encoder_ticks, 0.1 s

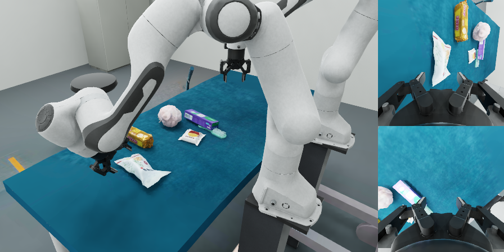R joints 14 -17 3 -150 0 132 23, 391 -131 212, 0 -3 -100, -77 -64 2, 73. L joints 33 26 13 -110 -34 103 22, 433 531 131, 4 -62 -78, -7 -78 62, 76. Camera -198 980 712, 52 -68 -52, -79 -61 0
2210,1850,2086,341,2044,3553,2310,73,2422,2341,2199,796,1664,3223,2299,76

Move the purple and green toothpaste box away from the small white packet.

2236,1952,2090,397,2052,3597,2229,73,2423,2347,2198,802,1664,3222,2300,76
